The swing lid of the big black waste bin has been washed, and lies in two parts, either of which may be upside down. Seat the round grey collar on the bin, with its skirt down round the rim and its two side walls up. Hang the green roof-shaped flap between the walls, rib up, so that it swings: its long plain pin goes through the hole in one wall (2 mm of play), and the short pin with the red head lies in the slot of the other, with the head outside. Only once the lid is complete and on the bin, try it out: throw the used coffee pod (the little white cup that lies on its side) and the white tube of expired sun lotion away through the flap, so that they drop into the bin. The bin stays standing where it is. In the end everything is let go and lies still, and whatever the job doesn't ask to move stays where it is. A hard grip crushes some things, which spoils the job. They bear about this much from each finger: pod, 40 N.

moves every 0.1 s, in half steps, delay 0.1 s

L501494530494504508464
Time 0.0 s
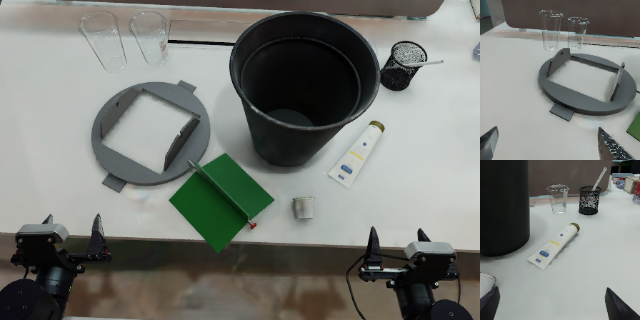C564 R577667296501517599600506498087 L426667302500523597600496501088

L503488558490508518464
L505470565495510521477
L499468571508514514488
L495486575510520507492
L496490576510524504500
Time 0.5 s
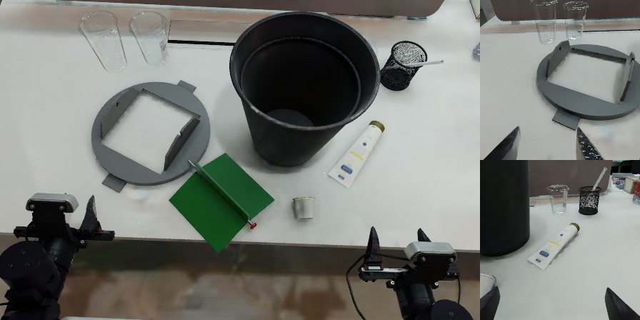C564 R577667296501517599600506498087 L425669314504533594600505495049

L495484578516526502500
L492492578517528497500
L492498578518528496500
L498490549516520499500
L496490548514520497500
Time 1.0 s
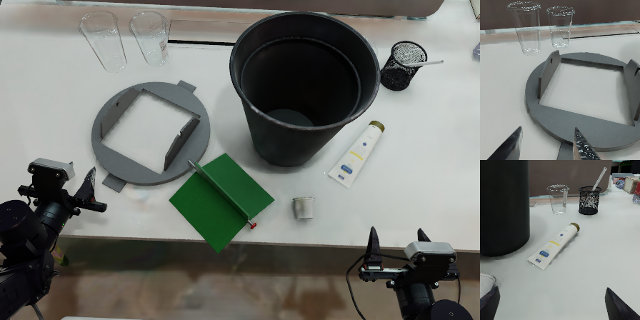C564 R577667296501517599600506498087 L422671331521528594597503477046

L492500561513524496500
L491506568511526495500
L496500545510520499500
L498500535510516499500
L498502535507514499500
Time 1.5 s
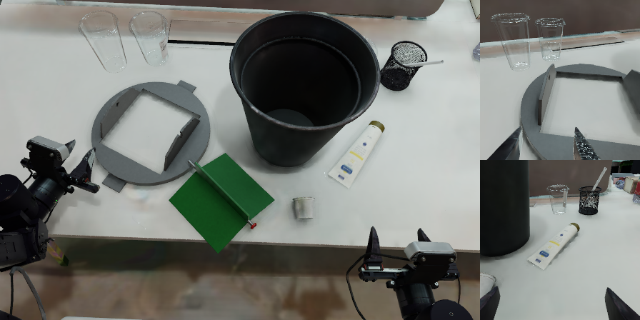C564 R577667296501517599600506498087 L420673343536521591593501463046

L497502534506514497500
L498500527506512497500
L497500520504510499500
L498498516504508499500
L500500514503508497500
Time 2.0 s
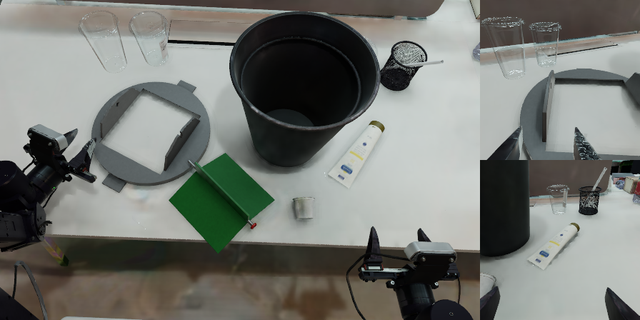C564 R577667296501517599600506498087 L419674350543517589590501456046

L500502514503508497500
L498500513501506499500
L498498513503506500500
L500500508
hold
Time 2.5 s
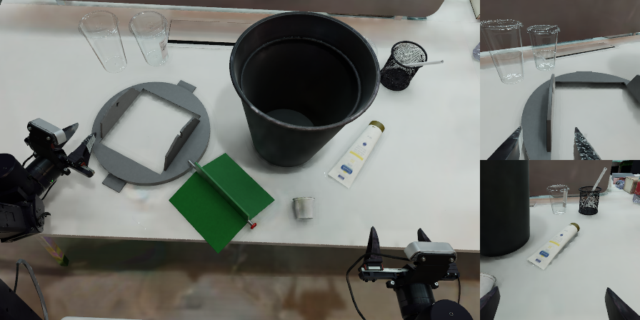C564 R577667296501517599600506498087 L418675354547515587588501453046

hold
hold
hold
L512508524
L523518550
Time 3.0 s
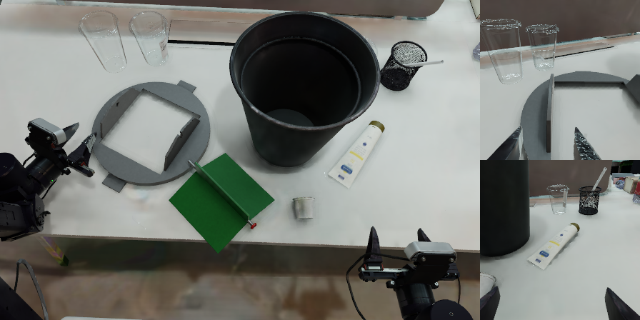C564 R577667296501517599600506498087 L418675355548515587588501452046

L521516541
L518516544501496499492
L518518555501496499492
L525524560500496500490
L523522553500498500494
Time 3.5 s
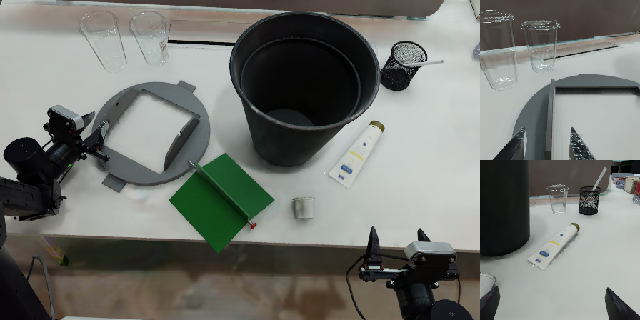C564 R577667296501517599600506498087 L424680366548515586587501451038

L512516533
L508514526499496499494
L509514527500496500495
L512514527
L508508517
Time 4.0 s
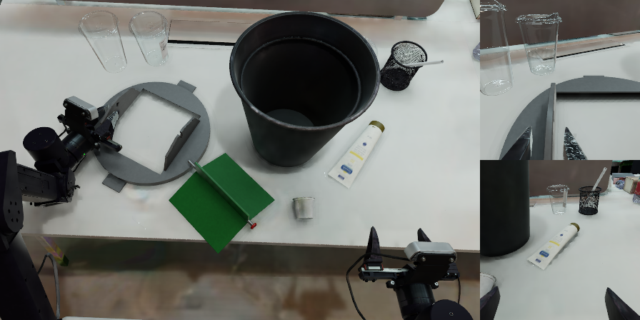C564 R577667296501517599600506498087 L428685374548515587588501452030

L501502507500498500471
L496500501499498499471
L496500501499498499485
L499500501500500500496
hold
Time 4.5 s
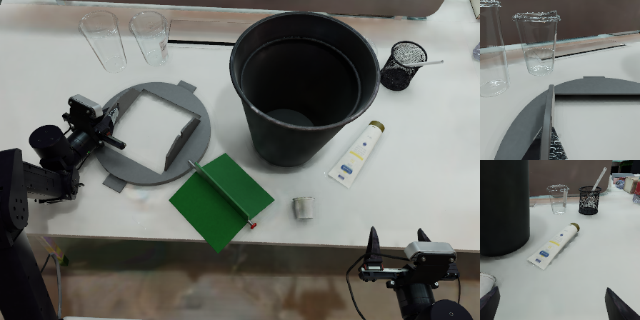C564 R577667296501517599600506498087 L429685376548515587588500452006

hold
L489482503
L479466504
L482470504
L493476504
L503478503
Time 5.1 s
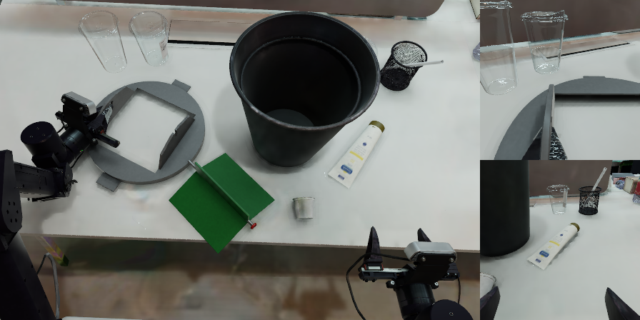C564 R577667296501517599600506498087 L425684376546517587588500453006

L504478501
L506478503
L506482503
L504486501
L503490500
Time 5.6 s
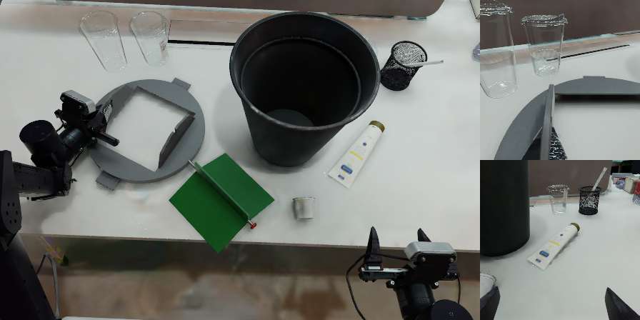C564 R577667296501517599600506498087 L426683376547516587588501452006

L500494500
hold
hold
hold
L482476504
L466452508
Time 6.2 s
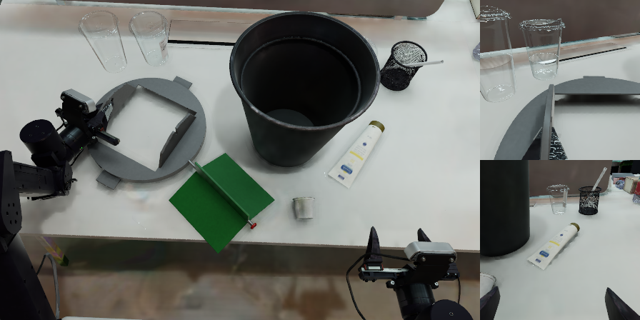C564 R577667296501517599600506498087 L426681376548515586587501451006

L469428505499504496496
L483424500497510491496
L510414487493524484496
L524404482490532479496
L531394478492536474496
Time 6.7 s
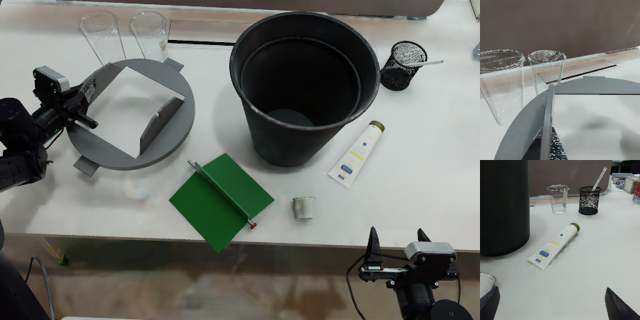C564 R577667296501517599600506498087 L422662377556511582583496444006

L534394478491536473496
L536398476488534473496
L534398475489534474496
L540402475490528479496
L544408477490524484496
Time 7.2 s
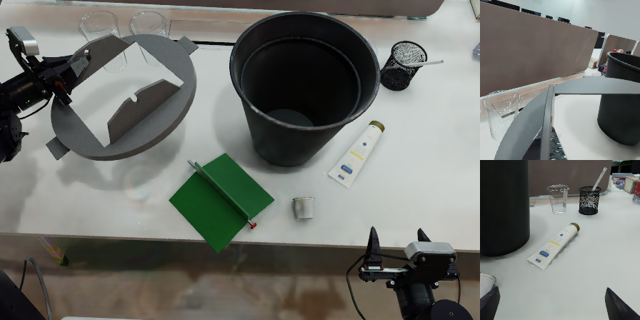C564 R577667296501517599600506498087 L430635372578500563562481424006

L553416477493516490496
L561426474493512496496
L570440474496504504496
L574448476498498510496
L570464480503490514496
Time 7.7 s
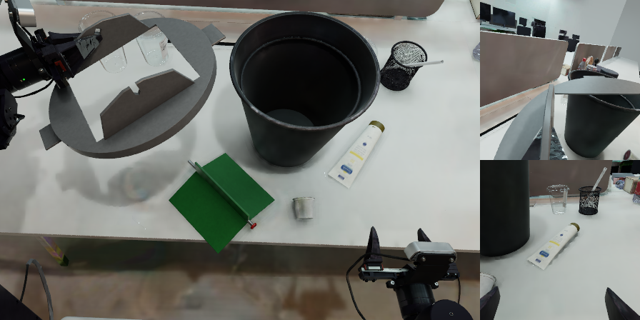C564 R577667296501517599600506498087 L442616365586498552550478416006

L562478484503486517496
L557486487503486517496
L555490488501486518496
L558486485503486520496
L560484484503486520496
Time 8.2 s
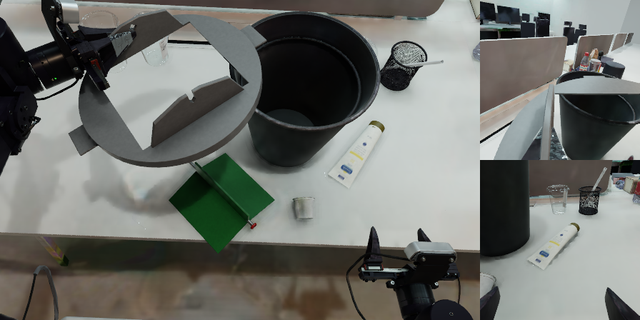C564 R577667296501517599600506498087 L461607358582506556557490418006

L561490480504488518496
L555498482503488514496
L545502487501490513496
L528508495500492508496
L520514497500494506496
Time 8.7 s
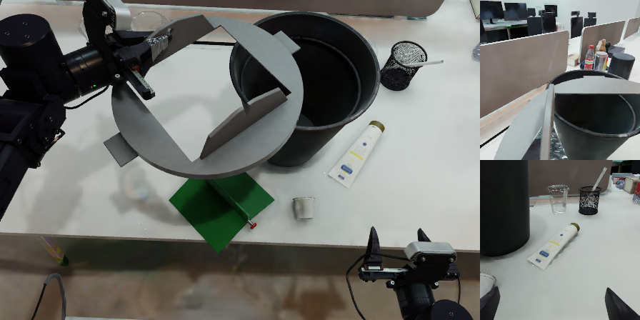C564 R577667296501517599600506498087 L475603353578513561562499421006

L520514495
L520512495
L518508496
L514506497
L513506499
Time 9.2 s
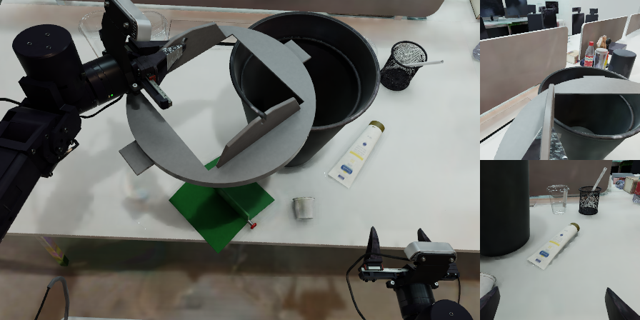C564 R577667296501517599600506498087 L480605351577514562562500422006

L510506499
L511506497
L510506499
L507504502
L501502504
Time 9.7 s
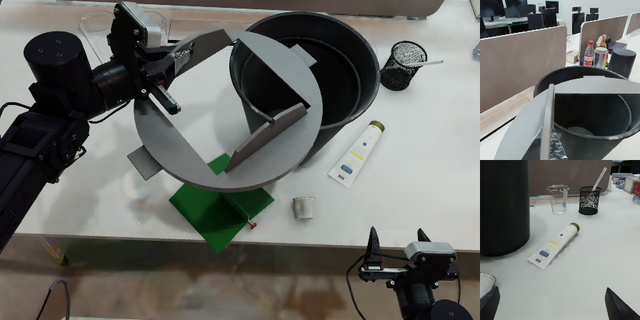C564 R577667296501517599600506498087 L483606350577514562563501422006

L499502504
L499502504
L499502504
L499502504
hold
hold
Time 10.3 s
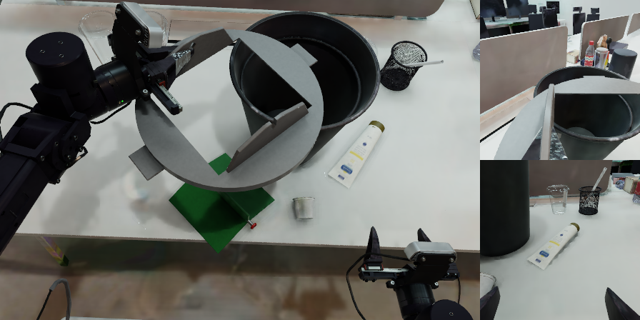C564 R577667296501517599600506498087 L483606350577514563563501423006

hold
hold
L522502520
L545502540
L543502539
L542498540
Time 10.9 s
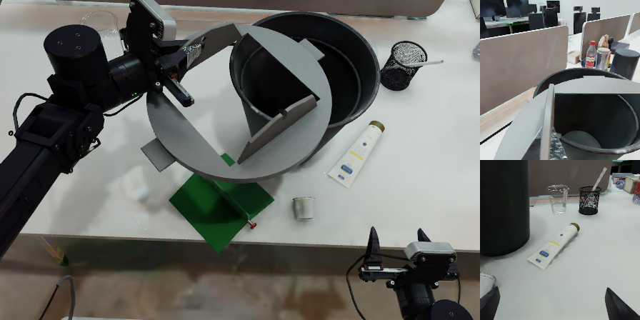C564 R577667296501517599600506498087 L488608354576515563563501423006

L549492545
L540496539
L545504537
L550498543
L538498539
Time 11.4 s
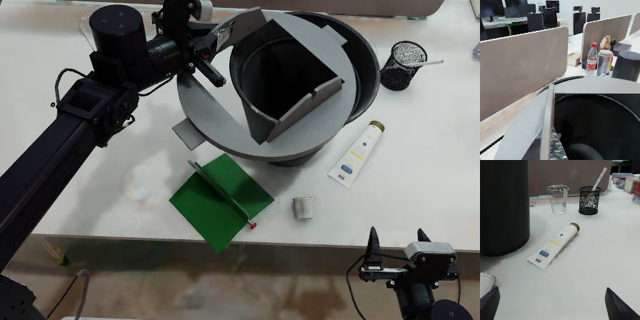C564 R577667296501517599600506498087 L499607364577514563563501423006

L542504537
L550498543500500503496
L539498537
L542506535
L549502542
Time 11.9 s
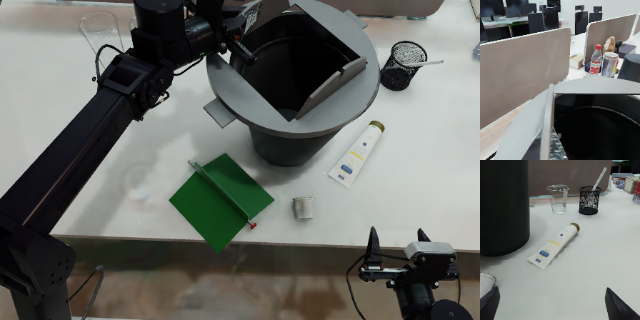C564 R577667296501517599600506498087 L510608374576515563563501423006

L538500536
L525516517501498504496
L520518506
L511516506507500504496
L506520503507500504496
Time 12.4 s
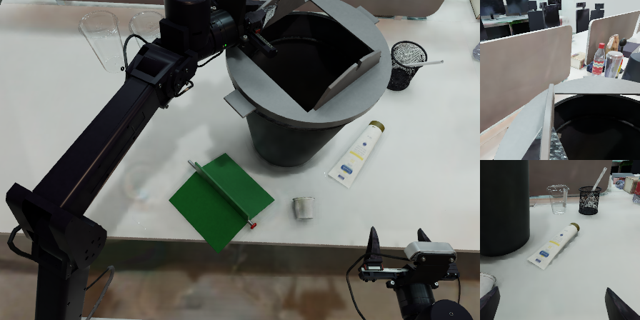C564 R577667296501517599600506498087 L517611379576516564564503423006

L500520503506500503496
L496514504
L493498504
L490492504
L491498503501500499496
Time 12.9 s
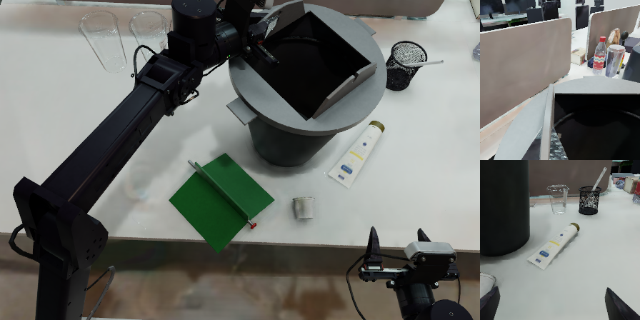C564 R577667296501517599600506498087 L518618380576517563564504423006

L493502501499500496496
L494506500
L494508500499500496496
L496502499
L496504499499500499496
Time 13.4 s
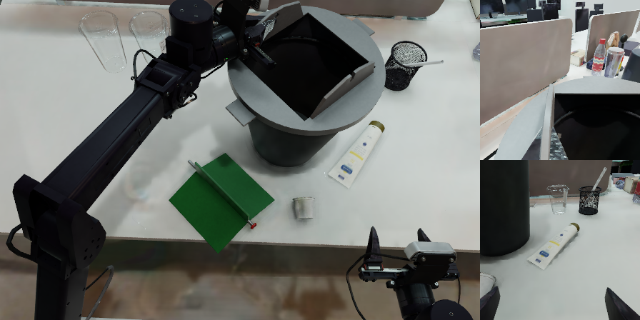C564 R577667296501517599600506498087 L517620381576515563564501423006

L496510499497500497496
L497508500
L499506499
L499506499
L499506499
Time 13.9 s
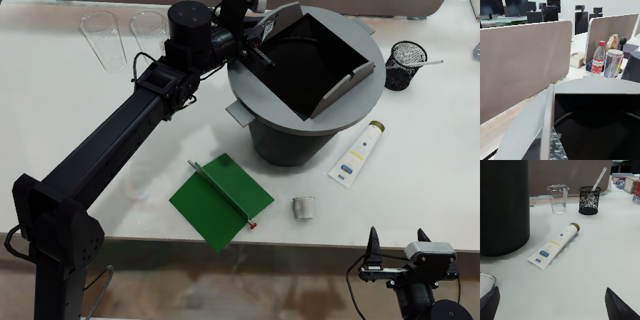C564 R577667296501517599600506498087 L517620381577513563564499423006

L499506499
L499506499
L499506499
L499506499
L499506499
L500506500
L500506500
L500504500
L500504500
L500504500
L500504500
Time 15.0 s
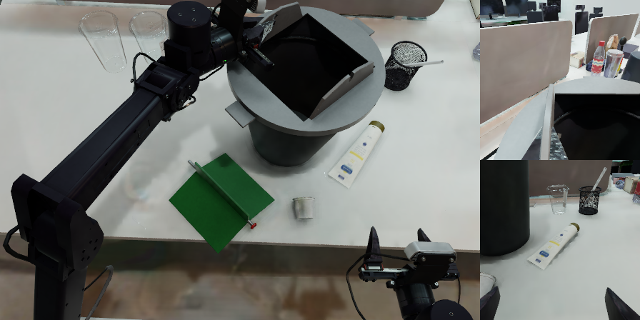C564 R577667296501517599600506498087 L517620381576514563564499423006

L500504500
hold
L500504500499500501518
L500502500499500501518
L500500500501500501513
L500492503
L500492503
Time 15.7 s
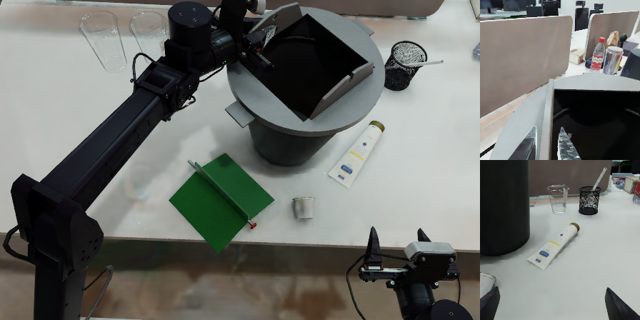C564 R577667296501517599600506498087 L517622380576516563564497423022

L501494501
hold
L499480499501500501509
L496462499500500500509
L482462484500500500507
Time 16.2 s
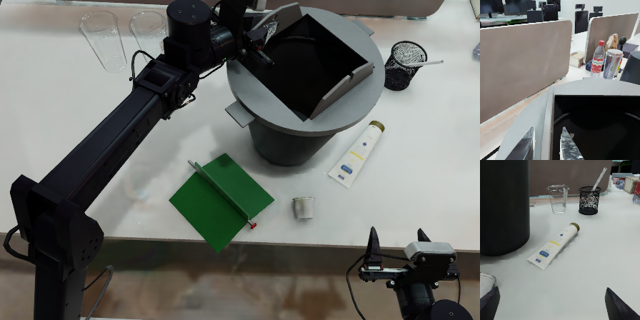C564 R577667296501517599600506498087 L517618380576514563564499423028

L466474471
L466482471
L473478476
L485488481
L489496486
